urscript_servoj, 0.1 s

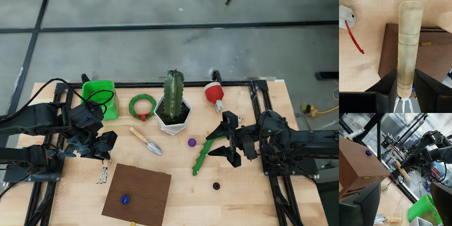R joints -22 57 7 51 -38 -44, 15 -153 207, -26 97 1, 69 18 70, 53. L joints 20 68 51 -53 30 -71, -5 196 162, -37 -44 -82, 1 -88 48, 16. Camera -149 -7 843, 40 -2 -91, -3 -100 1
servoj([-0.3856, 1.0022, 0.1298, 0.8879, -0.6614, -0.7691]) # right
rq_move(85) # right
servoj([0.3457, 1.1842, 0.8905, -0.9315, 0.5177, -1.2423]) # left
rq_move(203) # left

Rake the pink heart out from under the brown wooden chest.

servoj([-0.4068, 1.3286, 0.2137, 1.2280, -0.7608, -0.9425]) # right
rq_move(112) # right
servoj([0.2966, 1.1504, 0.8345, -0.6846, 0.6153, -1.2744]) # left
rq_move(251) # left
